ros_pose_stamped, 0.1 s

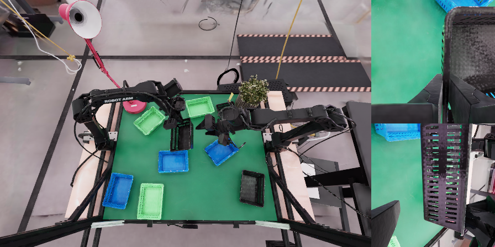R 18 -59 222, 2 81 -58, 0 58 81, 79. L 85 43 176, -25 -53 -81, -97 15 21, 4. Camera -252 8 922, 40 2 -92, 1 -100 -1
right_pose: {position: {x: 0.0175, y: -0.0590, z: 0.2222}, orientation: {x: 0.006, y: 0.889, z: 0.458, w: 0.007}}
right_gripper: {position: 0.0786}
left_pose: {position: {x: 0.0852, y: 0.0429, z: 0.1763}, orientation: {x: 0.644, y: -0.701, z: 0.113, w: 0.285}}
left_gripper: {position: 0.0043}

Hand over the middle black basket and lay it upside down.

right_pose: {position: {x: 0.0175, y: -0.0590, z: 0.2222}, orientation: {x: 0.005, y: 0.889, z: 0.459, w: 0.007}}
left_pose: {position: {x: 0.0872, y: 0.0431, z: 0.1756}, orientation: {x: 0.646, y: -0.700, z: 0.113, w: 0.284}}
left_gripper: {position: 0.0000}
